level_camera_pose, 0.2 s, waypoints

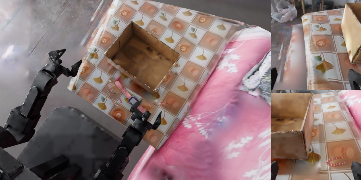R 66 822 78, 51 35 79, 84 1 -55, 100. L -315 815 327, 52 35 78, 83 3 -56, 99. Camera 947, -1 98 19, 100 1 0
R517706270551535579584501445100 L421704332552535578583503444099

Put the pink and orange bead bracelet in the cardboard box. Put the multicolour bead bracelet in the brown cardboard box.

R518706270548536580586498449099 L423705330555537575579506439099
